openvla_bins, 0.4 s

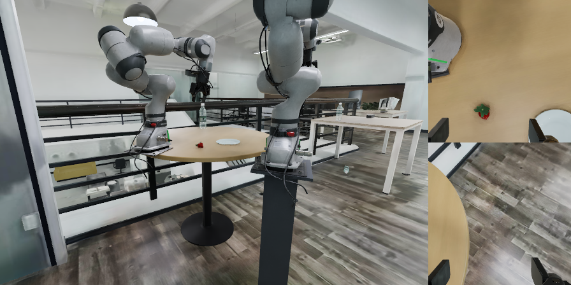R 491 -349 1129, 18 77 61, 92 8 -37, 89. L -92 -239 1182, -18 94 29, 60 -13 79, 88. Camera 300, 0 -97 -23

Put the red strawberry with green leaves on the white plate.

128 128 128 128 128 128 255 146 208 104 115 80 116 255
